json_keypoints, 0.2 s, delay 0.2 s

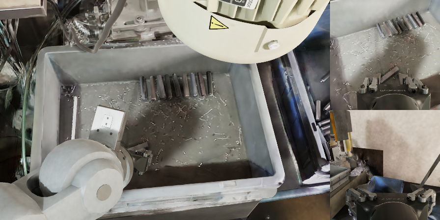R 304 -452 290, 88 38 -28, 39 -92 0, 102. L 442 251 20, 48 -15 -87, -29 -96 0, 45. Camera 159 194 730, 46 -1 -89, -2 -100 0
{"right": {"points": [198.6, -497.7, 323.6, 280.4, -396.3, 289.8, 328.5, -508.2, 290.1]}, "left": {"points": [384.2, 268.5, 123.6, 432.0, 219.7, 19.7, 451.1, 282.1, 19.6]}}

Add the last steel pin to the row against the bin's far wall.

{"left": {"points": [385.3, 269.8, 122.5, 439.4, 242.1, 18.5, 445.5, 261.7, 18.5]}}
